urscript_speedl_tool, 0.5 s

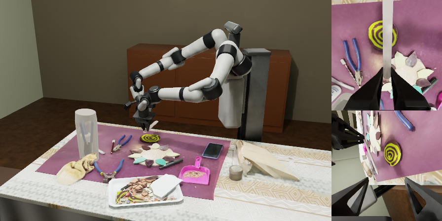R -107 720 1882, 39 59 -71, -29 81 51, 89. L -102 718 1687, 8 97 24, 94 1 -35, 18. Camera 820, 0 34 94, 100 0 0

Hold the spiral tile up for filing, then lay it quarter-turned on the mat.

speedl(in_tool([0.000, 0.000, 0.000, 0.00, 0.00, 0.00]), a=5) # right
rq_move(0) # right
speedl(in_tool([0.008, -0.046, 0.086, -0.09, 0.02, 0.32]), a=5) # left
rq_move(241) # left
